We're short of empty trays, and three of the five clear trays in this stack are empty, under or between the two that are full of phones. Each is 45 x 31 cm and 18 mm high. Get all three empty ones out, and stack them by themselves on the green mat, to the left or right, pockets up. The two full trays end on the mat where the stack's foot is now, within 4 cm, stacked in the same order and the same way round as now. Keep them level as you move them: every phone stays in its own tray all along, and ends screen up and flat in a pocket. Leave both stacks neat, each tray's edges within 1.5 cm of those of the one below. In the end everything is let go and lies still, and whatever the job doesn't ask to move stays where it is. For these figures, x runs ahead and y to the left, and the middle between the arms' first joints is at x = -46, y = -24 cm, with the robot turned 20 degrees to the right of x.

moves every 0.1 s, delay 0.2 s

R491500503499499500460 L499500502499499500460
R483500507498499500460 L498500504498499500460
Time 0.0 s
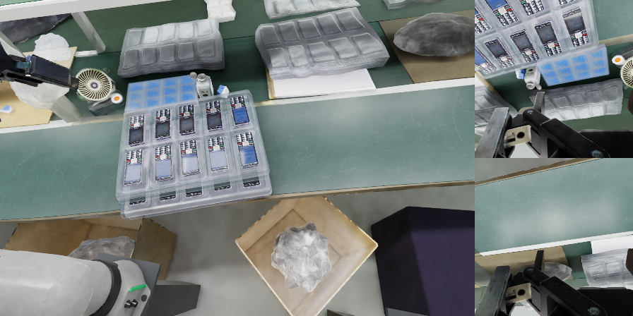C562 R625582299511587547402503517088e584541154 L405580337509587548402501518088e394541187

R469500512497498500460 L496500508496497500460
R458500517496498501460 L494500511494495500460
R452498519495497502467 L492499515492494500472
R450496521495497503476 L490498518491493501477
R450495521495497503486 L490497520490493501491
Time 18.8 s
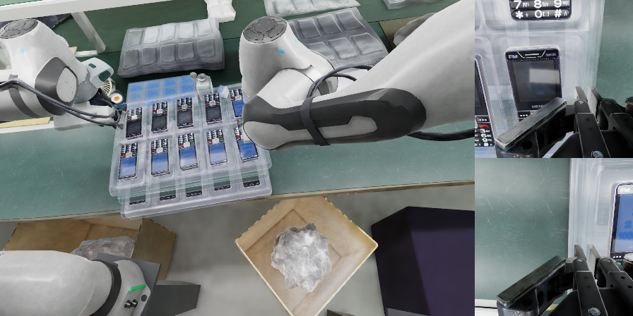C562 R504649346500600508401501486010e577531261 L394647360498600508401499485010e401514259

R554498497 L554500503
R553498495502502502490 L554500504
R552498495503502502490 L553500505
R551498495503502502490 L552500506500503500491
R550497495503502501490 L551500507500503500491
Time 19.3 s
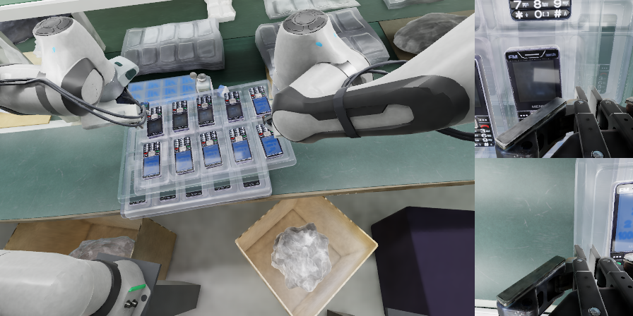C562 R524649347500600506401501485010e583527257 L413648360498600509401499484010e404515259

R550497495502502501490 L551500508500503500491
R551497495502503501490 L551500509500503500491
R551497495502503501490 L552500510499503500491
R551498495503503501490 L552500510499503500491
R551498495503503501490 L552500510499504500491
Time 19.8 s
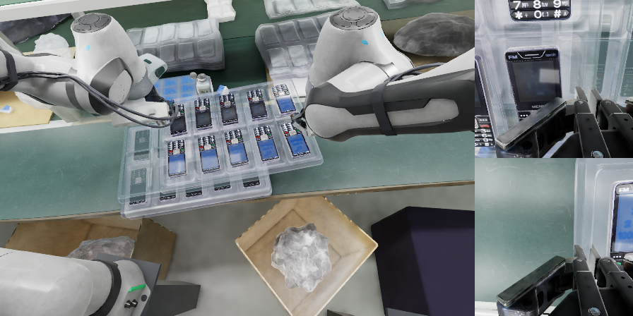C562 R542649347500600506401501486010e588523252 L431648361498600509401500485010e407515262

R551498494503503501490 L552501510499503500491
R551497494503503501490 L552501509499503500491
R551497495503503501490 L552500509499503500491
R551497495503503501490 L552500510499503500491
R551497496503503501490 L552500510499503500491
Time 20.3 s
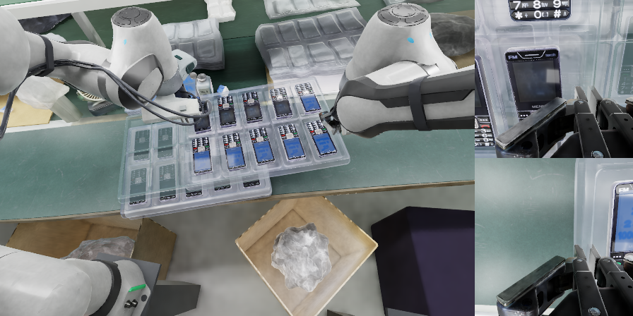C562 R560649347500600506401501488010e592521248 L450648362499600510401500487010e411517267

R551497496503502501490 L552501510499503500491
R551497496503502501490 L552501510499503500491
R551497496503503500490 L552501510499503500491
R551497496503503500490 L552501510499503500491
R551497495503503500490 L552501510499503501491
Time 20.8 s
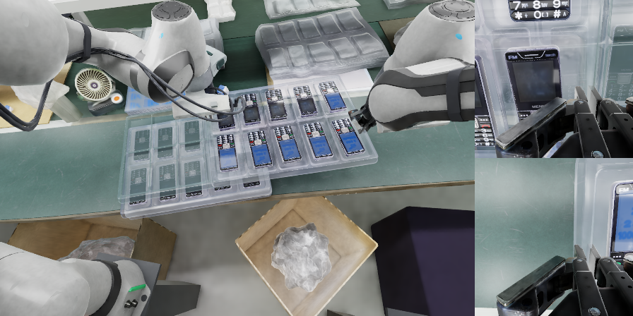C562 R577649347500600506401500489010e595520245 L466647364499600510401500489010e415519273

R551497495503503500490 L553501510499503501491
R552497495503503500490 L553501510499503501491
R552497496503503500490 L553502510499503501491
R551497496503503500490 L552502510499503501491
R551497496503503500490 L552502510499503501491
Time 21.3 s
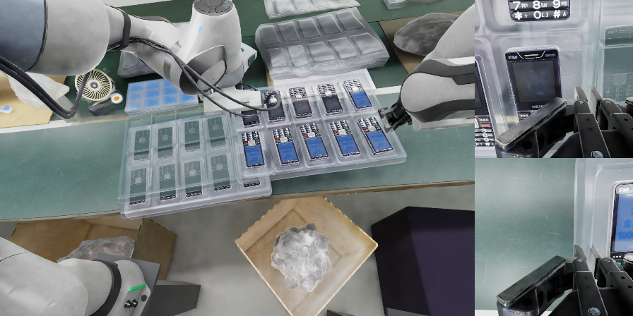C562 R597649347500600507400500491010e598519244 L487647366500600510400500491010e422523280

R551497496503503500490 L552502510499503501491
R551497497503502500490 L552502511
R551497498502502500490 L552502511
R551498499502502500490 L552503511
R547507501 L548512511499502501491
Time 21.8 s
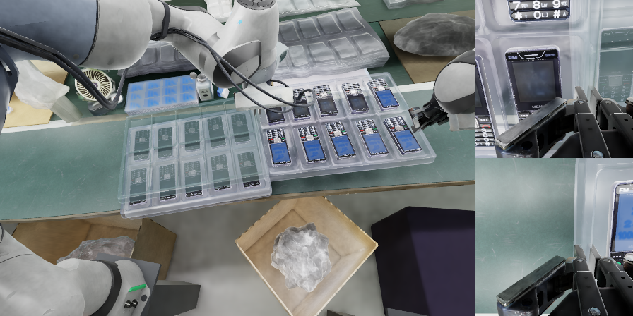C562 R613649346499600507400500493010e601519243 L504647367500600510400500493010e429528286

R543517502 L544521511
R531532503 L531535511
R520544505 L519545510
R510549506 L510549510
R506547506 L505546510
